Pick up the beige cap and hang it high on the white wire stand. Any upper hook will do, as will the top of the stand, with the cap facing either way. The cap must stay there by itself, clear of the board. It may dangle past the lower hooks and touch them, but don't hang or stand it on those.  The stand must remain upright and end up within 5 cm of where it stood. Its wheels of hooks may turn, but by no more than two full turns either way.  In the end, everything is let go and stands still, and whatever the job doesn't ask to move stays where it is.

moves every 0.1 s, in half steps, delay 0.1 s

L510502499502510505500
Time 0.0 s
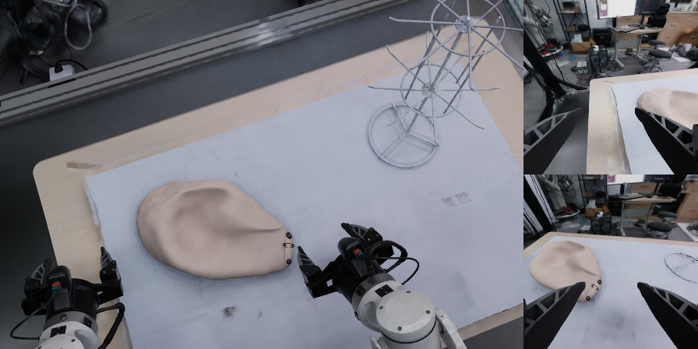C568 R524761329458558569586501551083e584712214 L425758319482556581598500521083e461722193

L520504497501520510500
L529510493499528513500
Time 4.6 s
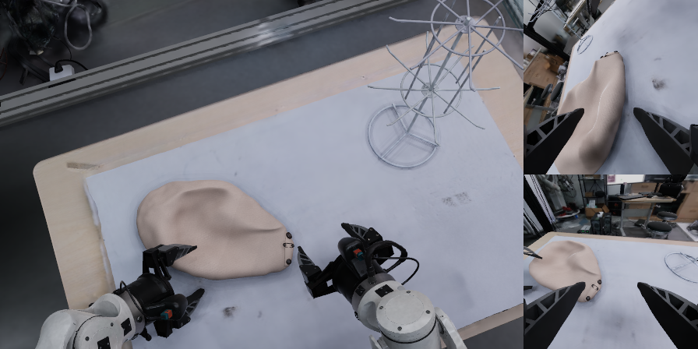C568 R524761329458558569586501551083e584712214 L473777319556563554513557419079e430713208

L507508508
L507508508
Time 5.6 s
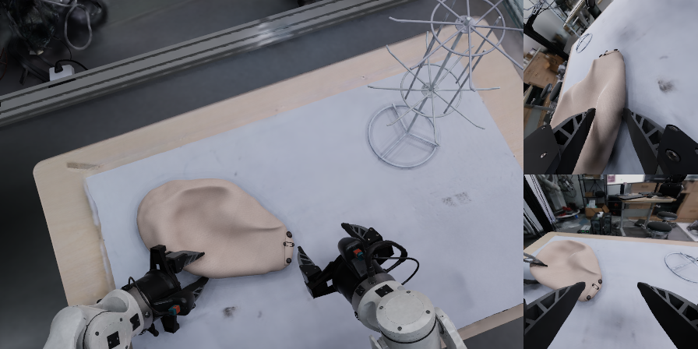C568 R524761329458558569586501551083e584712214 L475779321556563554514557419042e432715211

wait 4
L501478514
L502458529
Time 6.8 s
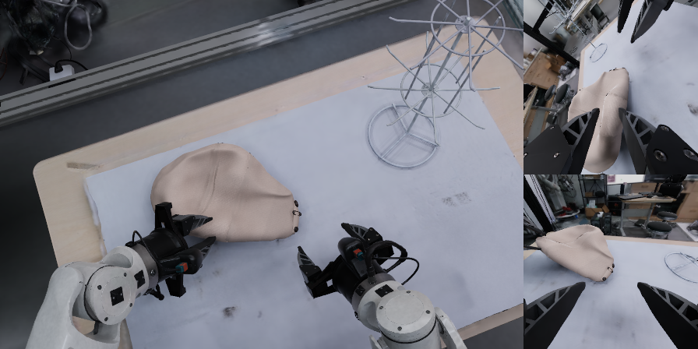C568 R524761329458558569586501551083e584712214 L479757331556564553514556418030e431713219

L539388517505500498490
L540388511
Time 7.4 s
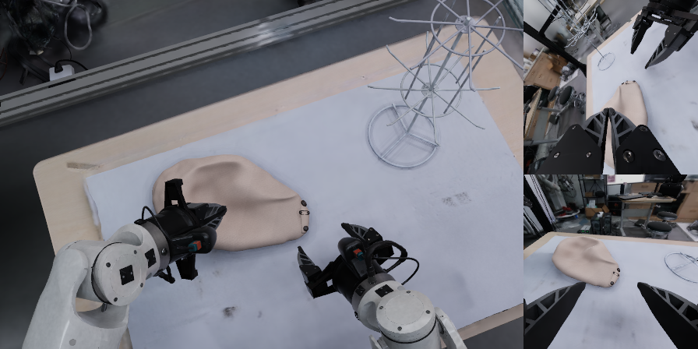C568 R524761329458558569586501551083e584712214 L485738335555564554514556419000e431712224

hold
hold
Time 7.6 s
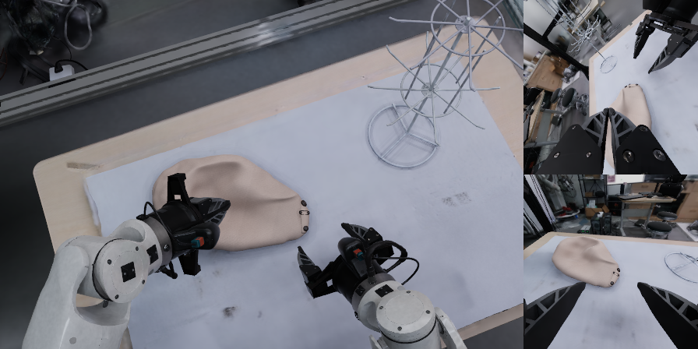C568 R524761329458558569586501551083e584712214 L486736335556563554514557419000e431712225

hold
L489524491501500503528
L478550483501502507528
L470572476497502510540
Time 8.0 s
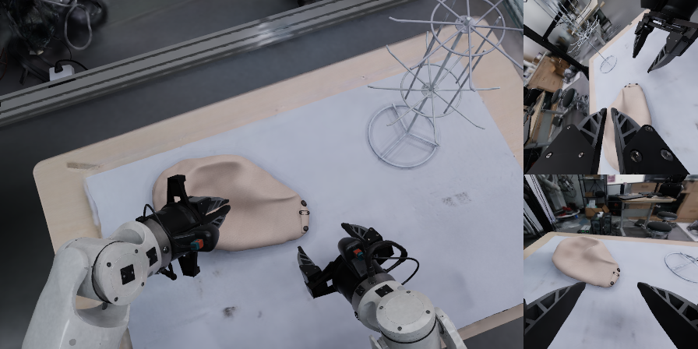C568 R524761329458558569586501551083e584712214 L485739334555563554513558419015e430712224

L473570475497502510540
L474564476498502508532
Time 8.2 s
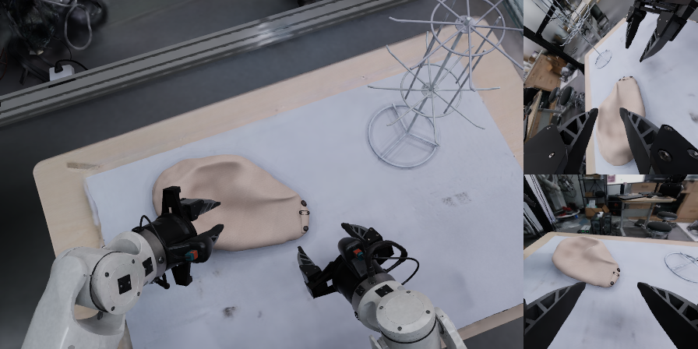C568 R524761329458558569586501551083e584712214 L482745332554565553510558419043e429712221

L477560480499502506524
L478554483499502506513
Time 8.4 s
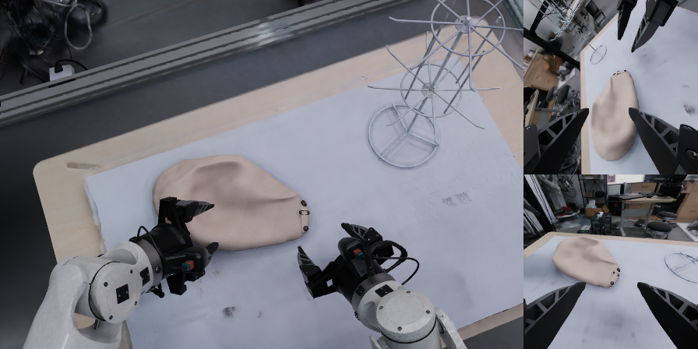C568 R524761329458558569586501551083e584712214 L480751330552567553508558419066e428712219

L482548483499502506506
L485538487499500506500
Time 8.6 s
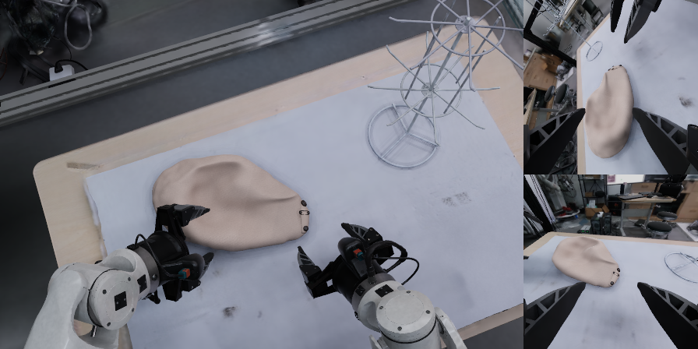C568 R524761329458558569586501551083e584712214 L478756329551568552506558419075e428712217

L491528488
L491522491499502502500
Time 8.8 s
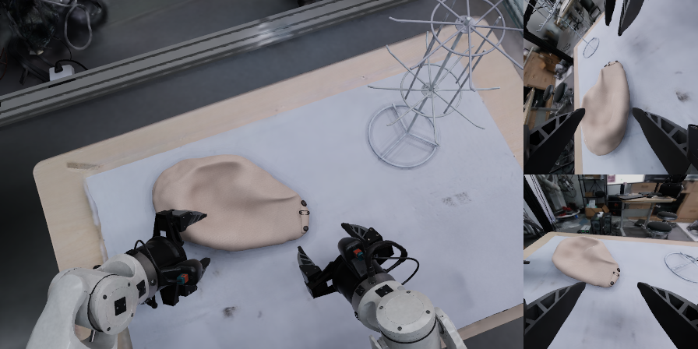C568 R524761329458558569586501551083e584712214 L476759328550569552505558419075e428712216

L491522491499502502500
L491520492500500504500
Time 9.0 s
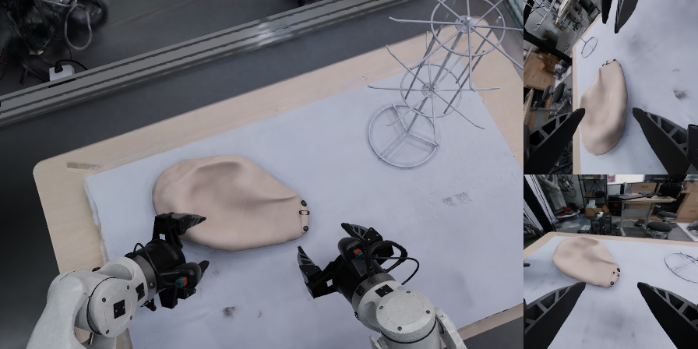C568 R524761329458558569586501551083e584712214 L476761327550569552504558418075e428712216

L495518493
L497516494
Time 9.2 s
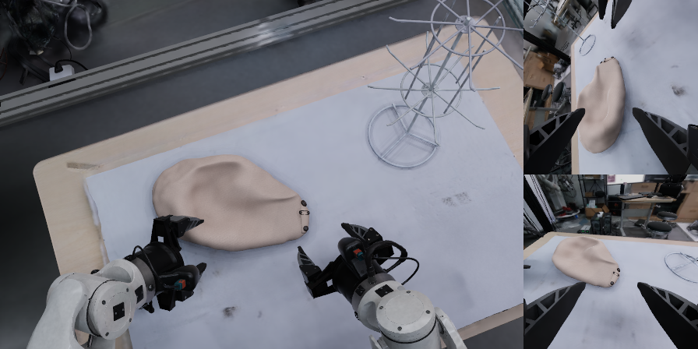C568 R524761329458558569586501551083e584712214 L475763326549570552504558419075e428712215

L494518494
L492516493499502502500
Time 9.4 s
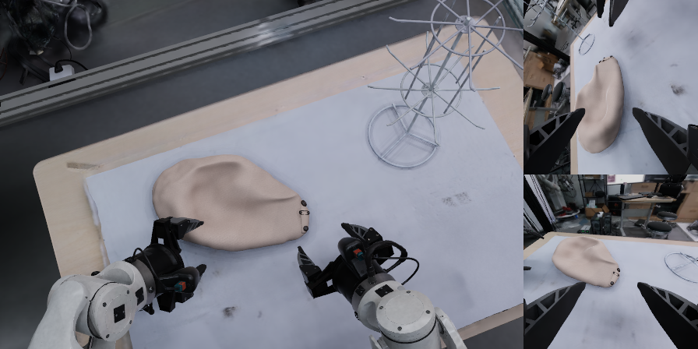C568 R524761329458558569586501551083e584712214 L475764326549570552503558419075e428712215

L494512494
L497506496
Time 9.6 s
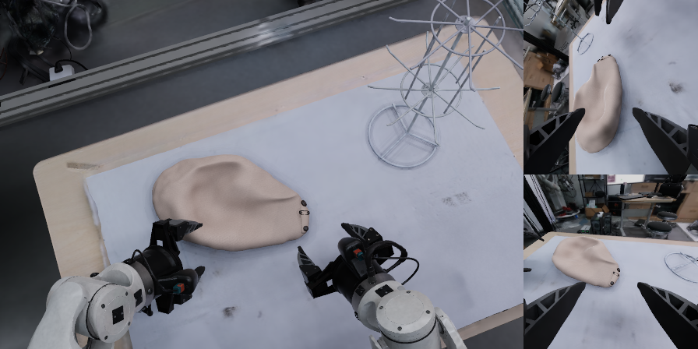C568 R524761329458558569586501551083e584712214 L474765326549570551503558418075e428712215

hold
hold
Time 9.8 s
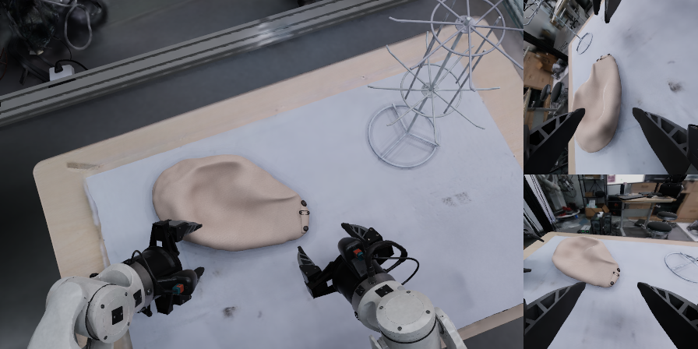C568 R524761329458558569586501551083e584712214 L474766325549570551503558418075e428712215

hold
L510520510
L521536523
L527538526
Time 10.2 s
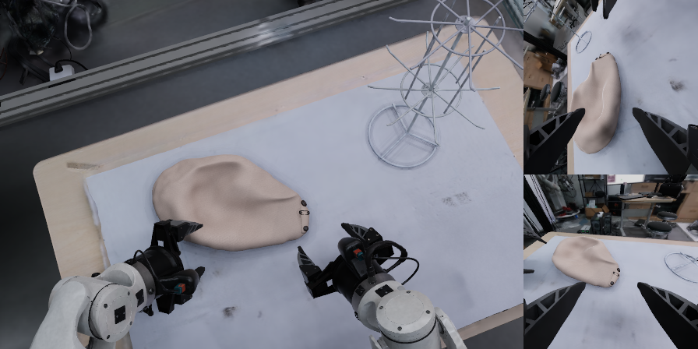C568 R524761329458558569586501551083e584712214 L475768327549571551502558418075e429712216

L520532522
L515528518
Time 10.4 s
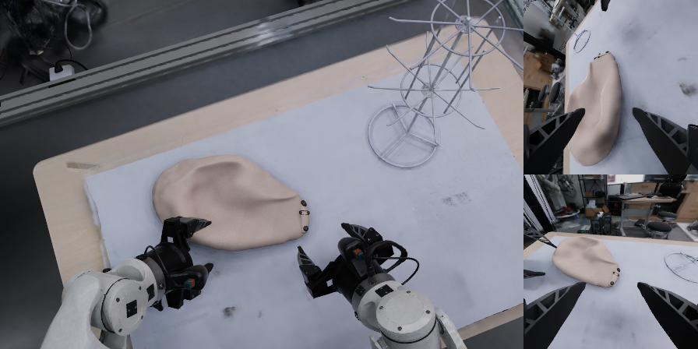C568 R524761329458558569586501551083e584712214 L478772329549571551502558418075e431714219

L510518510
L509514509
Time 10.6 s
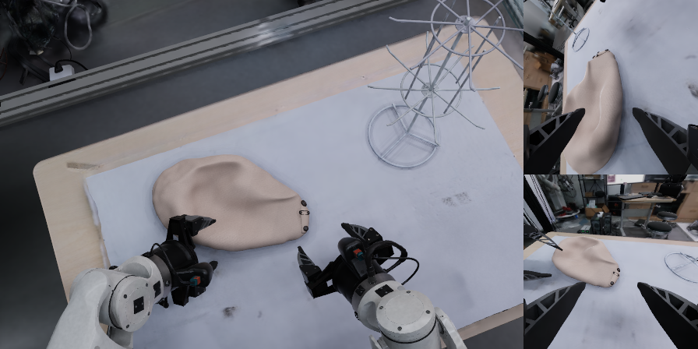C568 R524761329458558569586501551083e584712214 L479774331549571551502557418075e433714221

L509512512
L510512510
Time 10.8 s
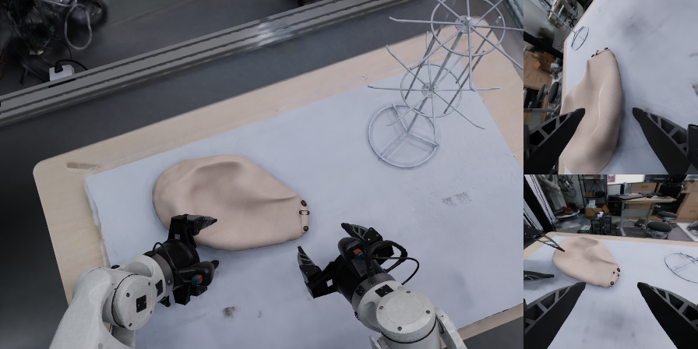C568 R524761329458558569586501551083e584712214 L480776331549571551502557418075e434714222

L507510508
L507510508
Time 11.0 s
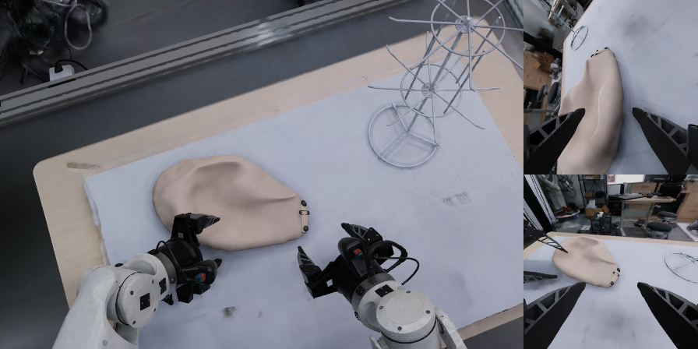C568 R524761329458558569586501551083e584712214 L480777332549571551502557418075e435715223

L509510509
L507510508
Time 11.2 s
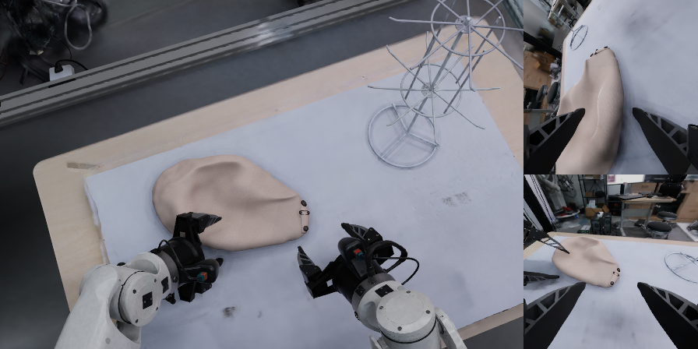C568 R524761329458558569586501551083e584712214 L481778333549571551502557418075e435715224

L506506506500500500460
L503502504500500500460
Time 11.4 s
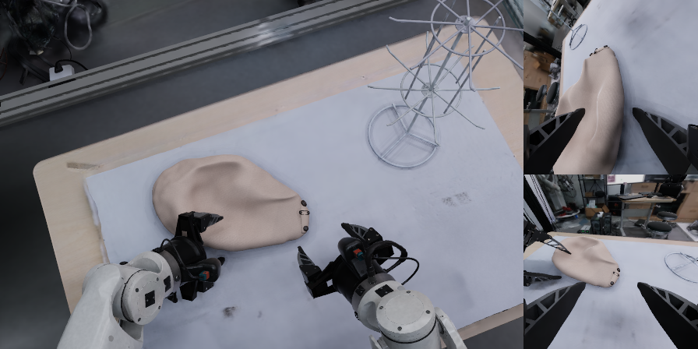C568 R524761329458558569586501551083e584712214 L482779334549571551502557418069e436715225

L501498503500500500460
L502498501500500500460
